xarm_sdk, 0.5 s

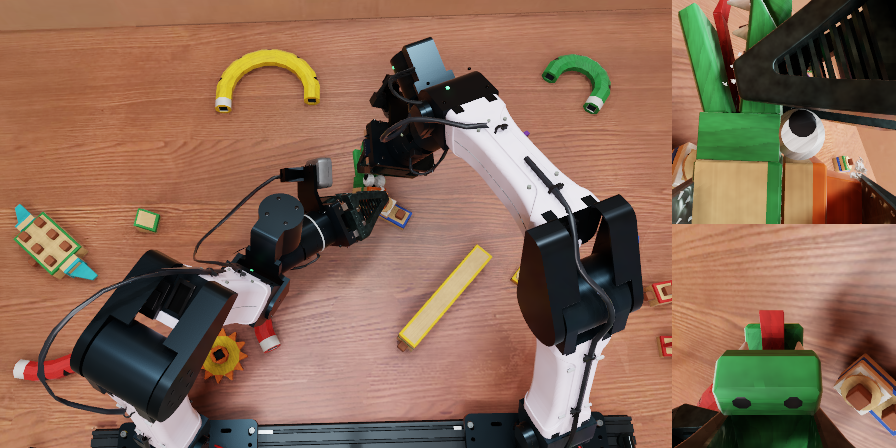R 393 -27 121, 7 48 -88, 8 -88 -47, 29. L 344 -23 112, 56 -78 -27, -30 -49 82, 63. Camera 19 24 908, 34 1 -94, -2 -100 -1
right.set_servo_cartesian([393.3, -27.2, 121.5, -151.8, -5.4, 2.0])
right.set_gripper_position(272)
left.set_servo_cartesian([344.0, -22.5, 112.3, 108.2, -30.8, 26.1])
left.set_gripper_position(587)

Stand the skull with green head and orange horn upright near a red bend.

right.set_servo_cartesian([392.1, -27.0, 120.8, -151.3, -5.4, 2.0])
right.set_gripper_position(0)
left.set_servo_cartesian([343.5, -23.2, 112.5, 108.3, -30.8, 25.9])
left.set_gripper_position(208)
